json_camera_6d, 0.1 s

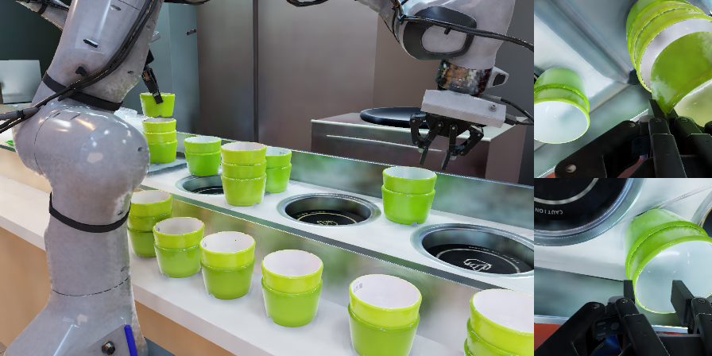R 342 -35 912, -6 80 59, -93 -25 25, 40. L -341 -248 1396, 30 84 46, -22 -40 89, 6. Camera 345, 0 -96 -27
{"right": {"position": [0.342, -0.035, 0.912], "rotation": [-0.354, 0.538, -0.765, -0.933, -0.254, 0.253], "gripper": 0.040}, "left": {"position": [-0.341, -0.248, 1.396], "rotation": [-0.929, 0.364, -0.068, -0.223, -0.403, 0.888], "gripper": 0.006}}

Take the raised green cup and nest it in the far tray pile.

{"right": {"position": [0.355, -0.034, 0.913], "rotation": [-0.386, 0.549, -0.741, -0.922, -0.250, 0.295], "gripper": 0.040}, "left": {"position": [-0.341, -0.248, 1.396], "rotation": [-0.929, 0.364, -0.068, -0.223, -0.403, 0.888], "gripper": 0.000}}
